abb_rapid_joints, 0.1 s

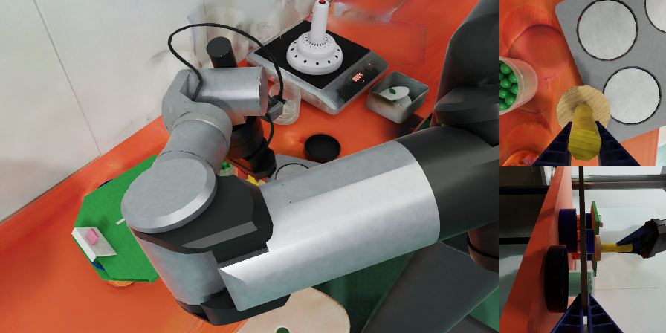R joints -11 -41 83 -58 152 73 -4, 171 -87 44, 44 90 0, 0 0 100, 6. L joints -61 65 -62 -112 83 65 120, 335 122 142, 0 -34 -94, -100 1 -1, 23. Camera 42 528 772, 38 -51 -77, -80 -59 0
T_ROB_R: MoveAbsJ [-11.1,-41.2,83.2,-58.0,151.8,73.2,-4.1], vmax, fine, tool0;
T_ROB_R: g_MoveTo 5.5;
T_ROB_L: MoveAbsJ [-60.9,65.0,-62.0,-112.0,82.7,64.9,120.4], vmax, fine, tool0;
T_ROB_L: g_MoveTo 22.9;

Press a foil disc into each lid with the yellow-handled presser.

T_ROB_R: MoveAbsJ [-11.2,-40.6,83.3,-56.6,151.8,73.6,-3.9], vmax, fine, tool0;
T_ROB_R: g_MoveTo 0.0;
T_ROB_L: g_MoveTo 2.6;
